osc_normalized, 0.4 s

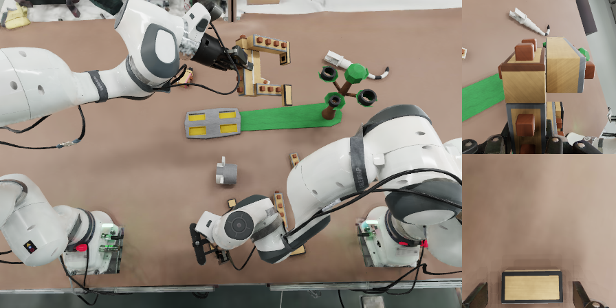R -49 88 16, -7 24 -97, 95 30 0, 86. L 413 -23 377, 6 -77 -63, -30 -62 73, 31. Camera -94 18 1032, 35 1 -94, -1 -100 -1

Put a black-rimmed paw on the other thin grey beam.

[0.000, 0.000, 0.000, 0.000, 0.000, 0.000, -0.99, 0.000, 0.000, 0.000, 0.000, 0.000, 0.000, 0.99]
